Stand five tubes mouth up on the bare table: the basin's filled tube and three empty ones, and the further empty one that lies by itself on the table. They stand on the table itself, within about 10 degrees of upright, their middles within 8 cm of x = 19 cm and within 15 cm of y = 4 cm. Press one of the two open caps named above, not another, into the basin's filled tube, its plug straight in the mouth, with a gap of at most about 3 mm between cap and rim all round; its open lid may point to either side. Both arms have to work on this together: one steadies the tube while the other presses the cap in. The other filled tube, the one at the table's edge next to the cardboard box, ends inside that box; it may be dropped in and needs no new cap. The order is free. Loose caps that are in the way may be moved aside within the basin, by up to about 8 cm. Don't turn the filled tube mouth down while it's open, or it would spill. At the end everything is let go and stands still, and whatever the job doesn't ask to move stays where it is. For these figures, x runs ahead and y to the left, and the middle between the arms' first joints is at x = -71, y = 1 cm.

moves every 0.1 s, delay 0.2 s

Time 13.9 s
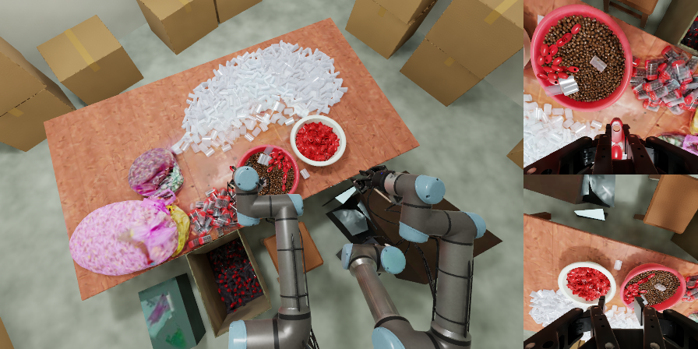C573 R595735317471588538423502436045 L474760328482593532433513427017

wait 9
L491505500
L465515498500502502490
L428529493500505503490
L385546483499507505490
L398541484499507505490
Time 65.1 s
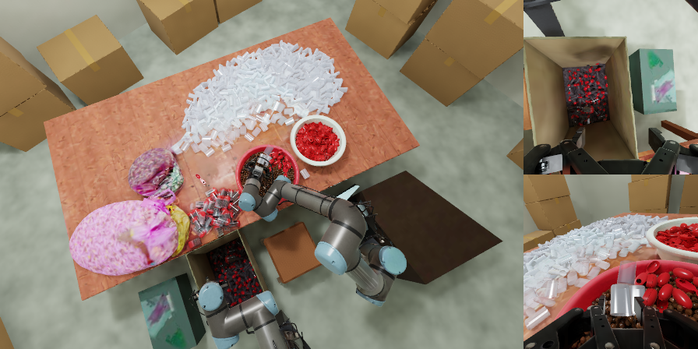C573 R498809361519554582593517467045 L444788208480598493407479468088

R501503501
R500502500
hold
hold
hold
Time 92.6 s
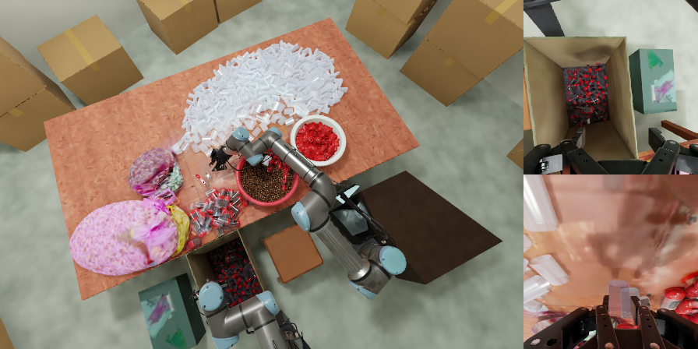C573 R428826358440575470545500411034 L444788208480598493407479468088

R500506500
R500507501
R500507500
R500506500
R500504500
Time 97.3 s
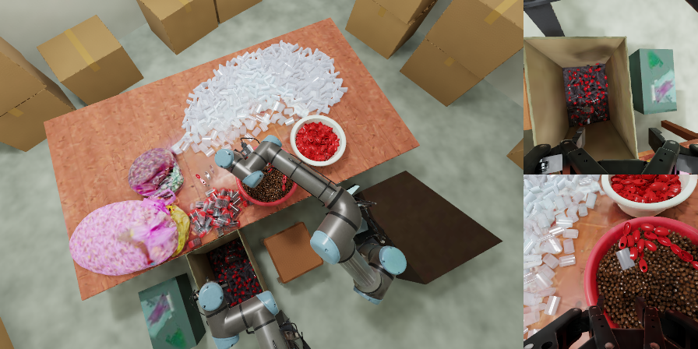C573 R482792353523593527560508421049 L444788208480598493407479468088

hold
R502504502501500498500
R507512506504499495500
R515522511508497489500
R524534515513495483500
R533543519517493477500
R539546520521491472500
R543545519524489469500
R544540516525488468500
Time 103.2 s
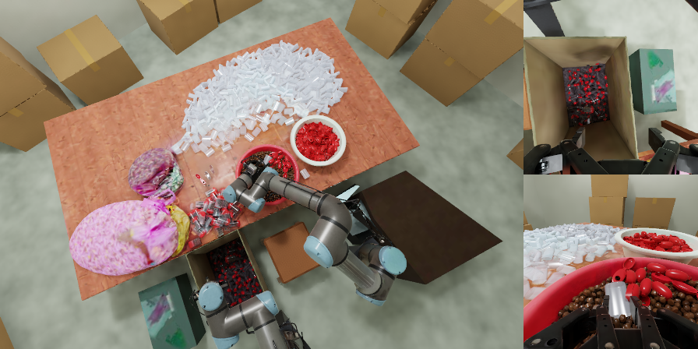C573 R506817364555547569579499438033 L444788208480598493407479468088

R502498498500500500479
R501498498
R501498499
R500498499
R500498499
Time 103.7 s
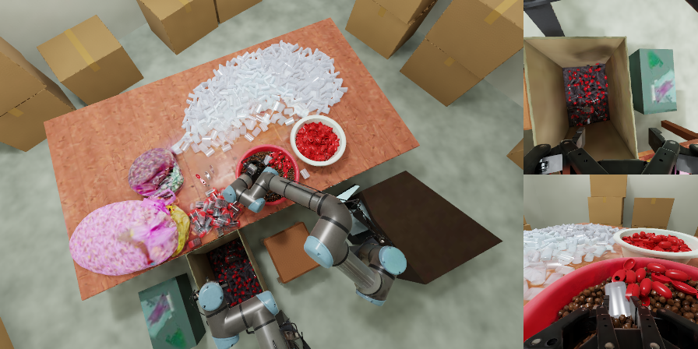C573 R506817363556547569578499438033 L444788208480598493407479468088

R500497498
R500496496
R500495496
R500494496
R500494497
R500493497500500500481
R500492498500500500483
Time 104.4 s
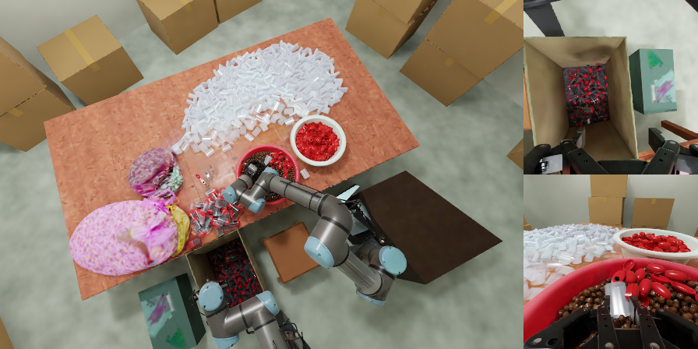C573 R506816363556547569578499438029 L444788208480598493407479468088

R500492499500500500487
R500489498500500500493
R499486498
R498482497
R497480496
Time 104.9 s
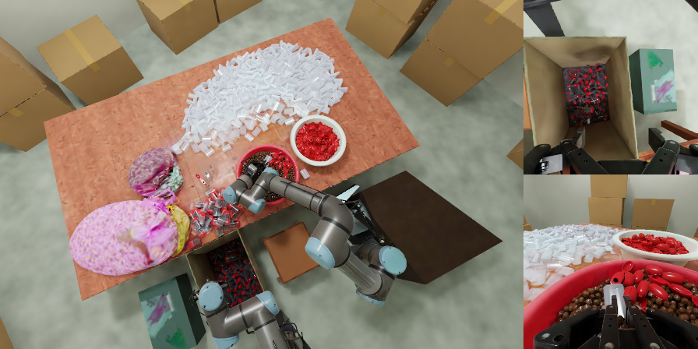C573 R506815362556547569578498438012 L444788208480598493407479468088

R496482495497500502500
R496484494493500504500
R496490493486500508500
R496495493481500511500
R497499495476500514500
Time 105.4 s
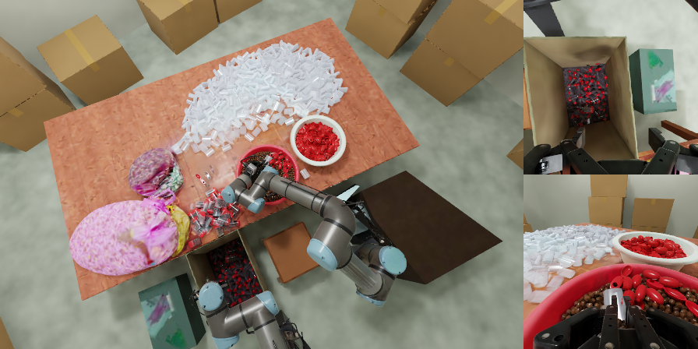C573 R505811361555549568578498438012 L444788208480598493407479468088

R497502496474500515500
R498502498480500512500
R499502500482500511500
R500502501485500510500
R500501502488500508500
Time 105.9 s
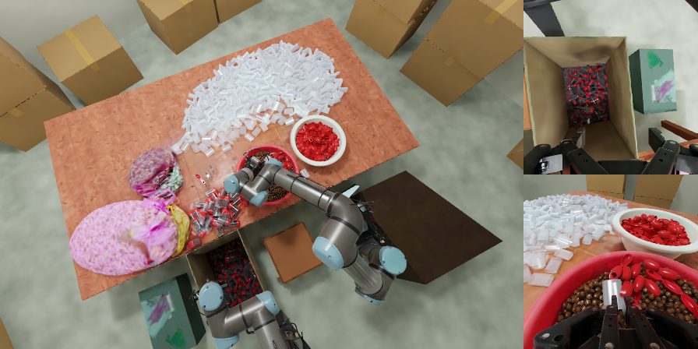C573 R505812359548569554579494439012 L444788208480598493407479468088

R501500502491500506500
R500499502495500504500
R500498502497500502533
R500498501499500501533
R500497501500500501533
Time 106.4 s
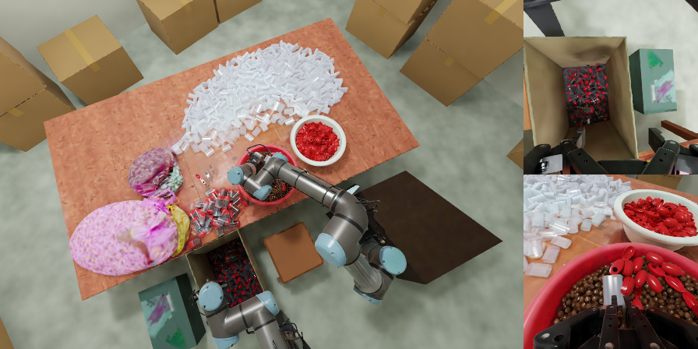C573 R505813359542579545579492440012 L444788208480598493407479468088

R501498501500500500533
R500499501499499501524
R500501501498498501508
R500503501497497501500
R500505501496496501500
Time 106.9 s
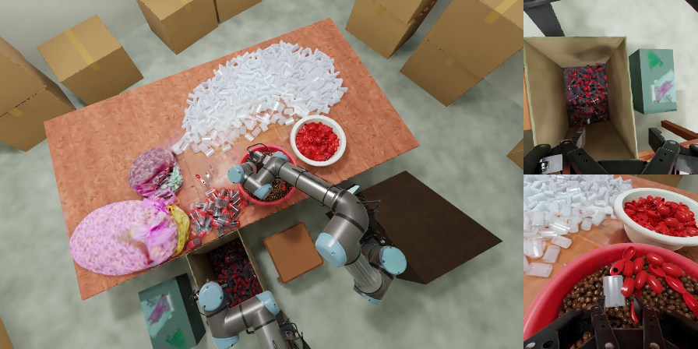C573 R505812360541580544579492440045 L444788208480598493407479468088

R500505501495496501500
R499505501495496501500
R499505501495496501500
R499505501495495501500
R499505501495495501500
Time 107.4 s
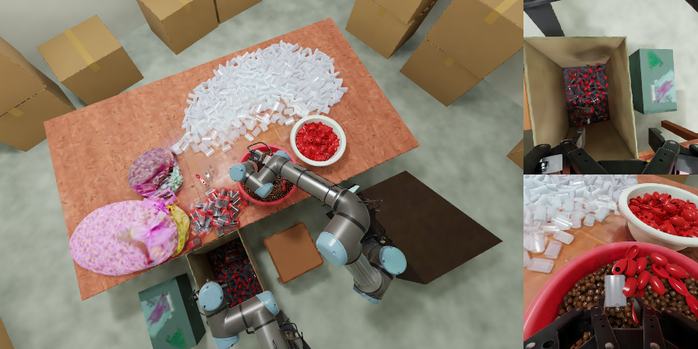C573 R504813360539582542582491443045 L444788208480598493407479468088

R500506501495495502500
R500506501495495502500
R500506501495496502500
R500504500497497501500
R500503500498498500500
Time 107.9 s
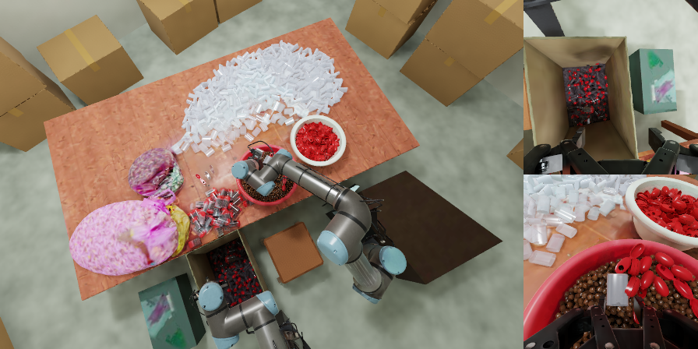C573 R504815361534585539585489448045 L444788208480598493407479468088

R500502500
R500502500
hold
hold
hold
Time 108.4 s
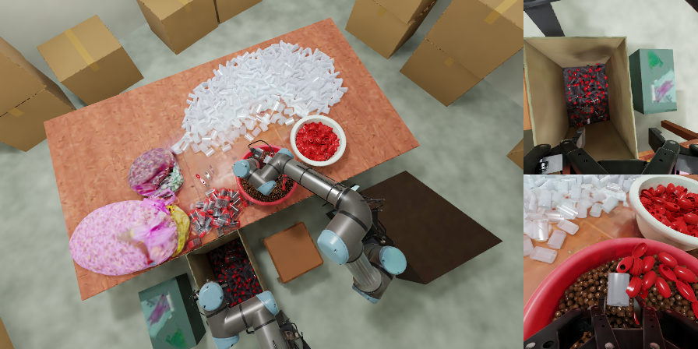C573 R504815361533586538586489450045 L444788208480598493407479468088

hold
hold
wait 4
R500498500507501497500
R499497500515503494500
R499496500522504491500
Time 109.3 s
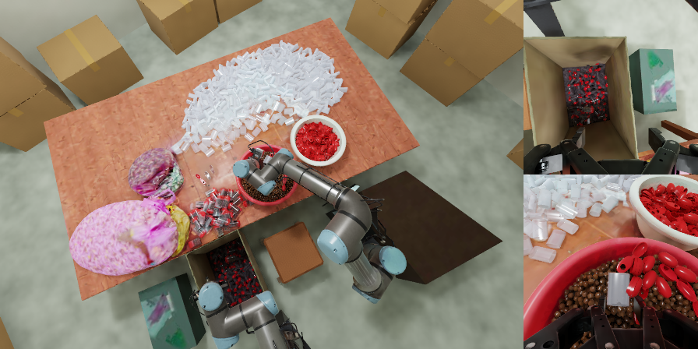C573 R504815361534586539586489450045 L444788208480598493407479468088

R499496500526505489500
R499495500529506487500
R499494500530506487500
R498493500531506486500
R498492500531506486500
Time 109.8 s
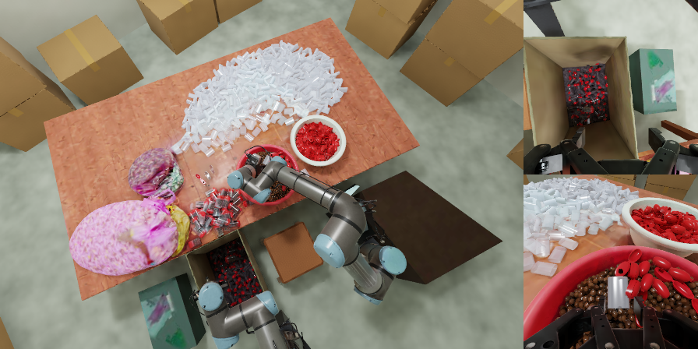C573 R504814361544572554583492444045 L444788208480598493407479468088

R498494500524505490500
R498496500516503493500
R498498500509501496500
R499499500504500498500
hold
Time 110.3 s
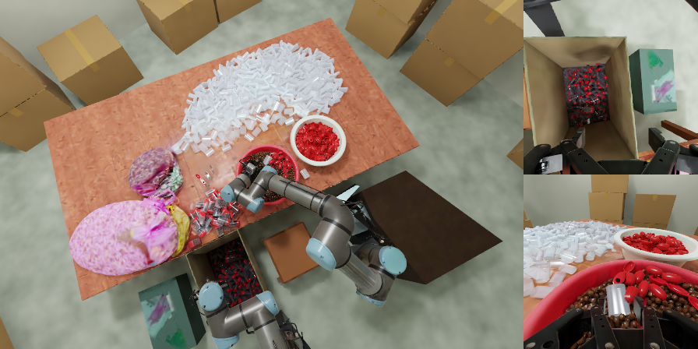C573 R504813361555549568578498438045 L444788208480598493407479468088

hold
hold
hold
hold
R502502501500501500495
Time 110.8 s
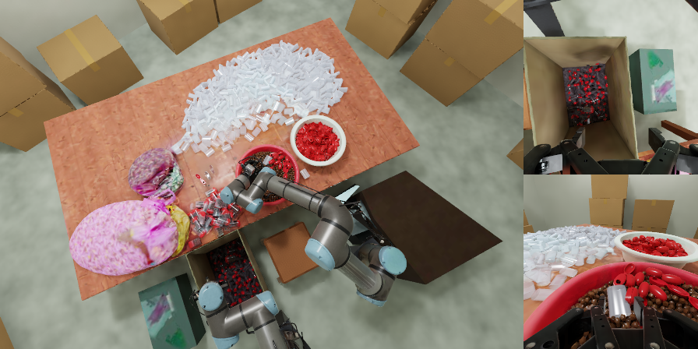C573 R503812361555547569578498438045 L444788208480598493407479468088

R503504503500501500495
R504505504501501500495
R505505505
R505505505
R504504504
R504504503
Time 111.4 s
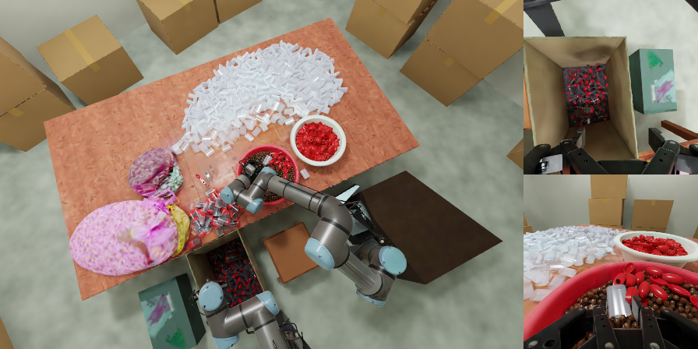C573 R504813361556546569578499438040 L444788208480598493407479468088

R503504503
R503504503
R503504503
R503504503
R503504503
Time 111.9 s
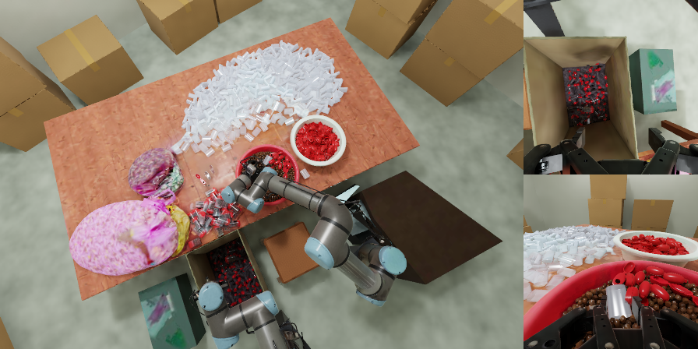C573 R505814362556546569578499437040 L444788208480598493407479468088

R502503503
R502503503
R502503502
R502503502
R502503502
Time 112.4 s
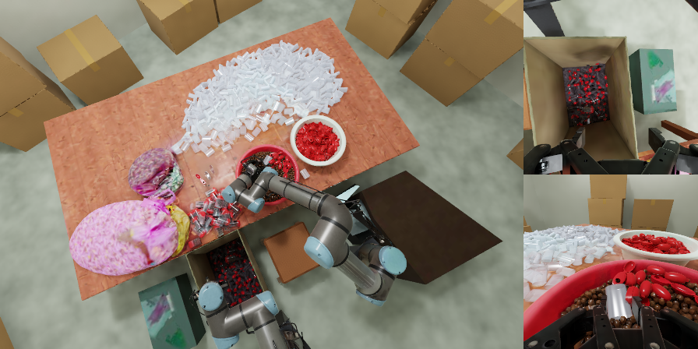C573 R506816363556546569578499437040 L444788208480598493407479468088

R502503503
R502503503
R502503503
R502503503
R502502502
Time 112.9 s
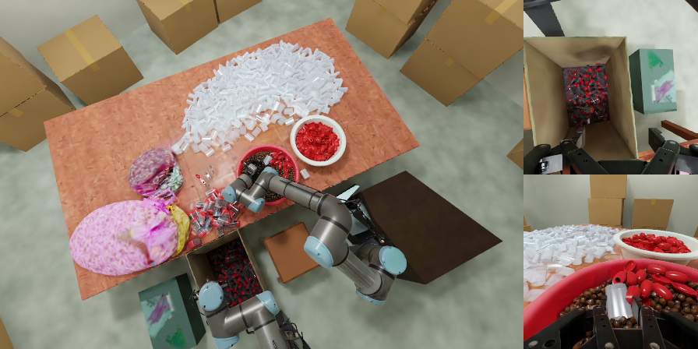C573 R506816363556546569578499437040 L444788208480598493407479468088

R502502502
R502502501
R502502501
R502501501
R502501501
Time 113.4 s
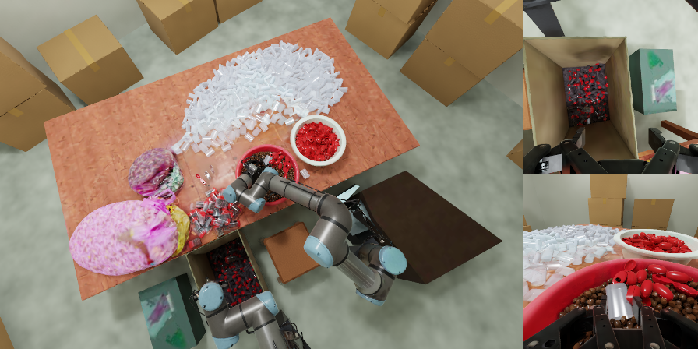C573 R506817364556546569578499438040 L444788208480598493407479468088

R501501501
R501501501
hold
R500501500
R500501499
hold
R500502499
R499503499
R499503499
R499503499
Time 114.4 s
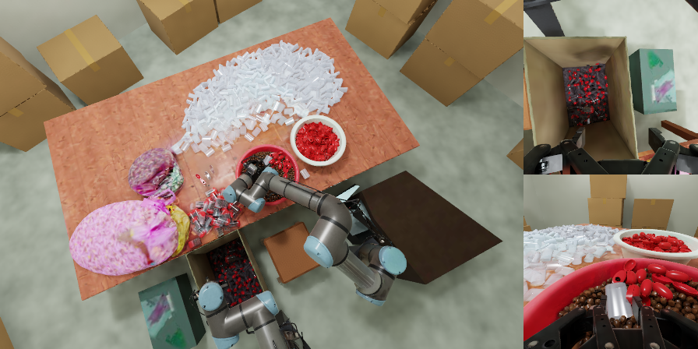C573 R506817363556546569578499437040 L444788208480598493407479468088

R500502499
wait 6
R500502500498501498500
R500502500497502496500
R500502500497502496500
R500503500497502497500
R500503500498502498500
R500503500
R500503501
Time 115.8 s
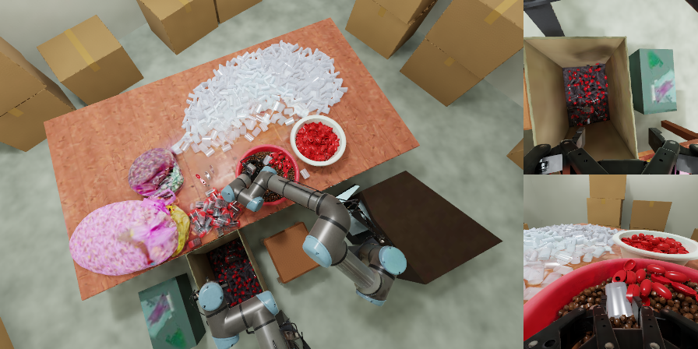C573 R506817363558545567577495436040 L444788208480598493407479468088

R501503501
R501503500
R501503500
R501503500
R501503500501499502500
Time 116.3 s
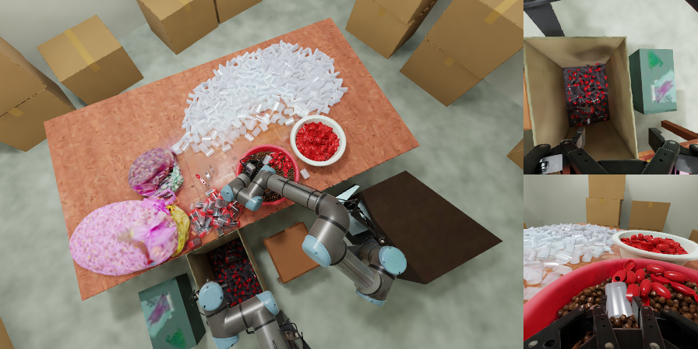C573 R506817363559545567577495436040 L444788208480598493407479468088

R501502500502498505500
R501502500502498505472
R502502500501499504472
R502502500500499502472
R501502499
R500500500500500500478
R500500500500500500479
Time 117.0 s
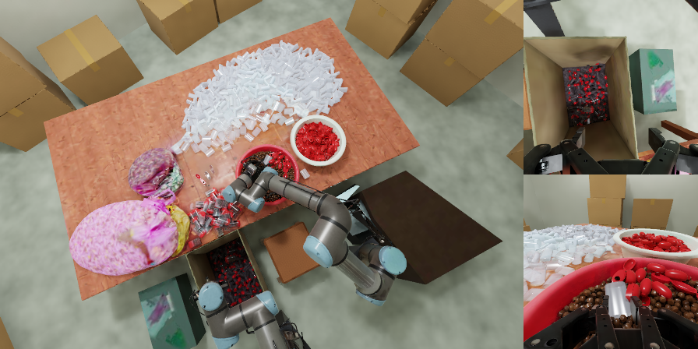C573 R506817363556546569578499437034 L444788208480598493407479468088

R500499500500500500479
R501498499500500500479
R501498499
R501498499
R501498499
R501498499
R501498499
R500498499
R500498499
R500498499
R500498500
R500498500
R500497500
R499496500
R499494499
R499493499
R499491499
R499490499
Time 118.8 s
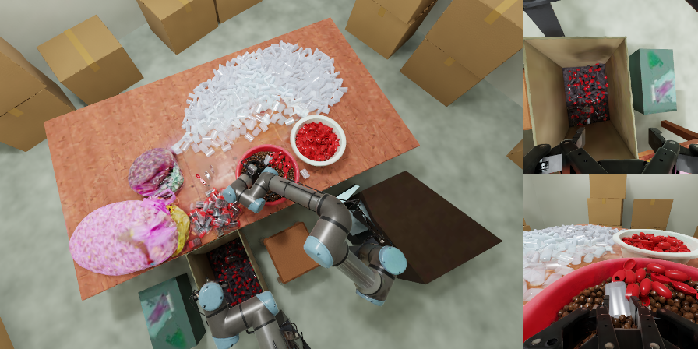C573 R506817363556546569578499437033 L444788208480598493407479468088

R499488499500500501481
R498485498500500501482
R497482497500500501484
R497481496500500500490
R496482495497500502500
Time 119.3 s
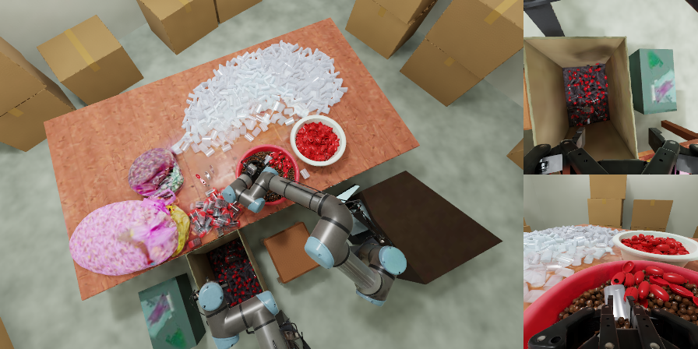C573 R506814363556546569578499437016 L444788208480598493407479468088

R500500500500500500500
R500500500
R501502501
R501502501
hold
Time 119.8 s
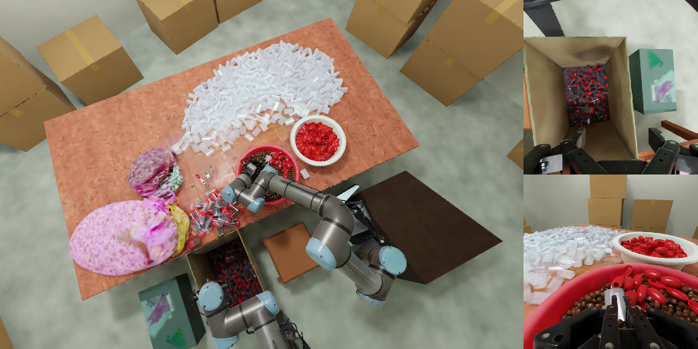C573 R506812362556547569578499437012 L444788208480598493407479468088

hold
hold
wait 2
R499500500500500500530
R498500500500500500530
R498500500500500500530
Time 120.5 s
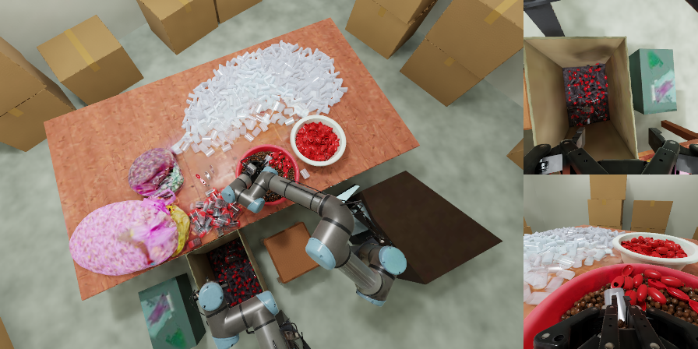C573 R506812362556546569578499437012 L444788208480598493407479468088

R497499500500500500530
R497499500500500500521
R497499500500500500505
R498499500
hold
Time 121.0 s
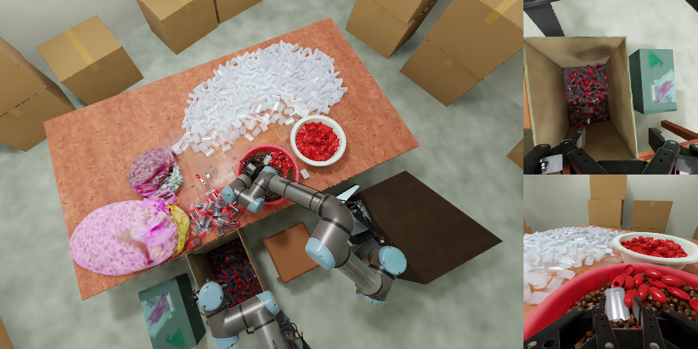C573 R505813362556546569578499437042 L444788208480598493407479468088

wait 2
R500502500
R500504500
R501506501
R501507501
R502508501
R502506501
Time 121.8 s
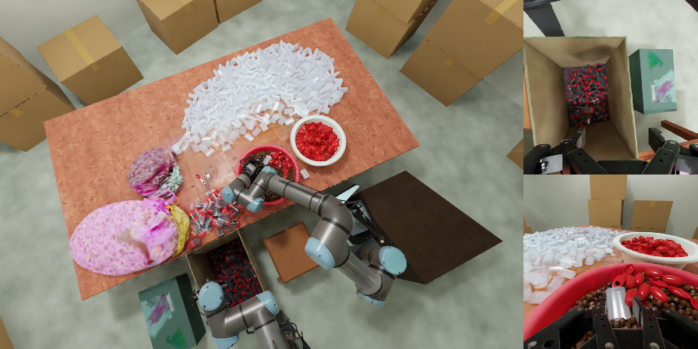C573 R505813362556546569578499437042 L444788208480598493407479468088

R502506501
R502505502
R502505502
R502505502
R502505502
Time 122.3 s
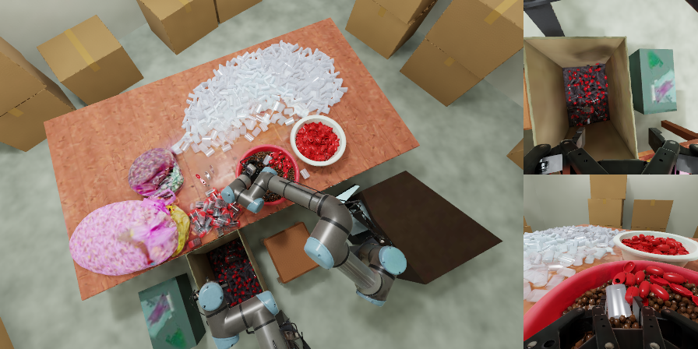C573 R505815362556546569578499437042 L444788208480598493407479468088

R502505502
R502504502
R502504502
R502504502
R502504502
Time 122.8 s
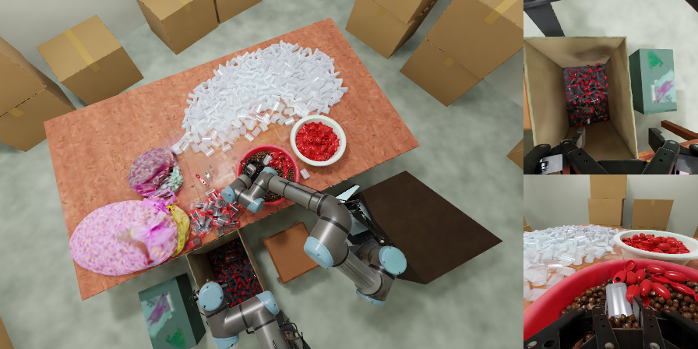C573 R505816363556546569578499437042 L444788208480598493407479468088

R502505502
R502505502
R502505502
R502504502
R502503501
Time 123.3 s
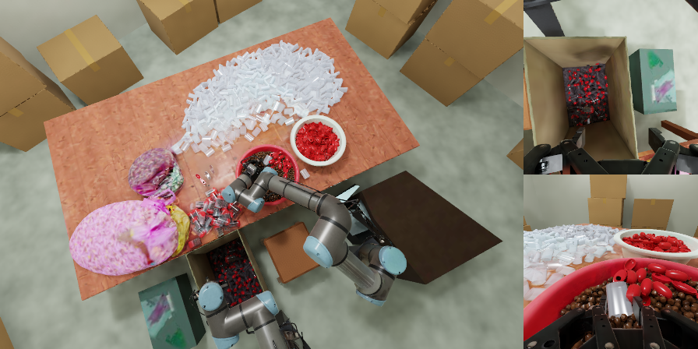C573 R505817363556546569578499437042 L444788208480598493407479468088

R502503501
R502503501
R502503501
R502503501
R502503500
R502503500
R502503500
R503502500
R503501499
R504502499
R504503499
R503502499
R502502499
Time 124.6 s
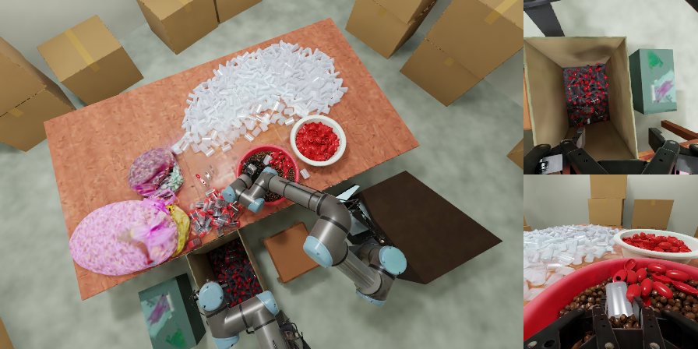C573 R506817363556546569578499437041 L444788208480598493407479468088

R502502499
R502502499
R502502499
R502502499
R502502499
R502502499
R501502499499500501494
R501502500499500501494
R501502500499500501494
hold
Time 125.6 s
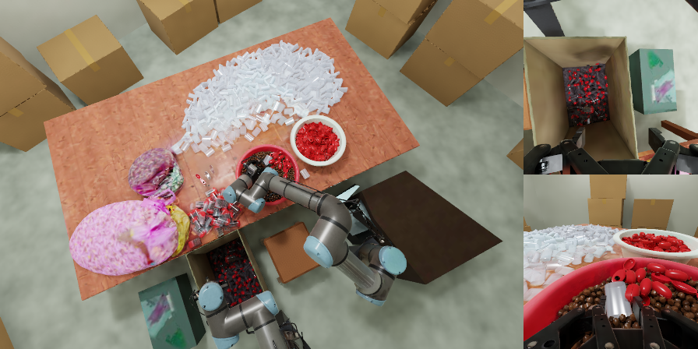C573 R506817363556546569578499437042 L444788208480598493407479468088

R501501500
R502500499
R502500499
R502500499
R502500499
hold
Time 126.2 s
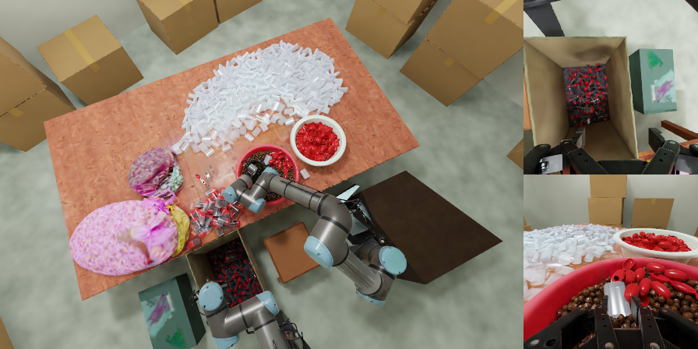C573 R506817363556546569578499438036 L444788208480598493407479468088

hold
hold
R501500500
R500501501
hold
R500502502
R500502502
R501502502
R501502501
R501502501
R501501501
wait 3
R501502501
R501503501
R501503501
R502503501
R501503501
R502502501
R501500500
R501498500
R501497500
R501495500
R501494500
R501492500
R501492500
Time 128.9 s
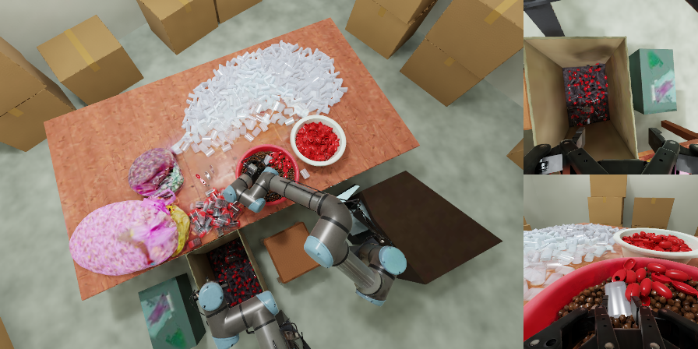C573 R506817363556547569578499438036 L444788208480598493407479468088

R500493500
R500495500
R500496500
R500497500
R500497500
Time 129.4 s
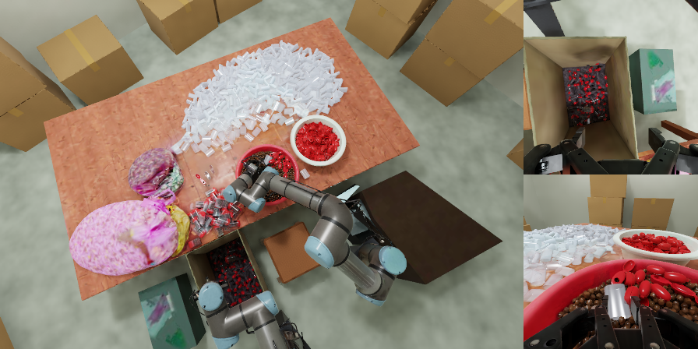C573 R506816363556547569578499438036 L444788208480598493407479468088

R500497500
R500498500
hold
hold
hold
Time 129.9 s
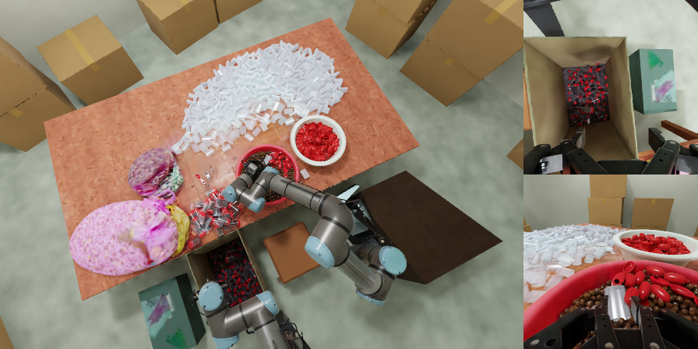C573 R506815363556547569578499437036 L444788208480598493407479468088

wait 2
R501502500500504500506
R501503500501508500506
R501503500501510500506
R501506501501509499506
R501506501501507499500
R501506501501505499500
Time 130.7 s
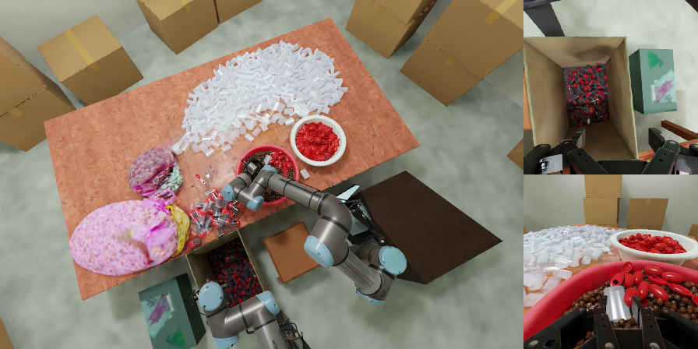C573 R506815363559547566575500434040 L444788208480598493407479468088

R501506501500504500500
R501506501
R501506501
R501506501
R501506501
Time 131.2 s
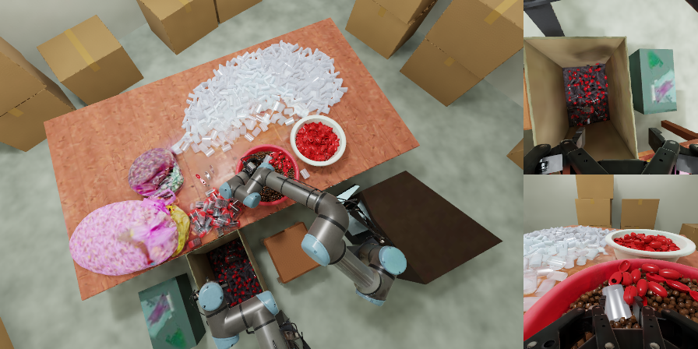C573 R507816363562546563571500430042 L444788208480598493407479468088

R501506501
R501505501
R501504501
R501504501
R501503501
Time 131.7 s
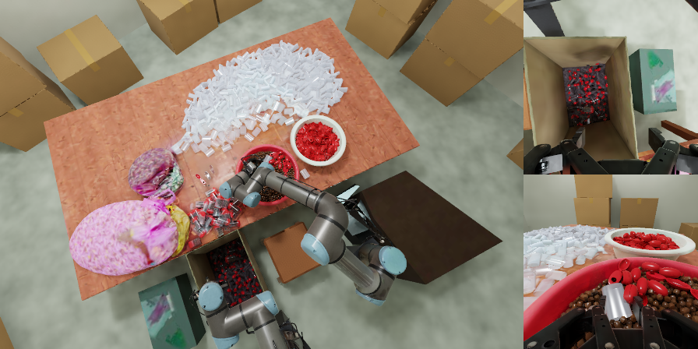C573 R507817364563546563571500429042 L444788208480598493407479468088

R501503500
R500502500
R500502500
R500502500
R500501500499497498500
R499500499498495497500
R499500499498495498494
R499500498498496498494
R499500498498497499494
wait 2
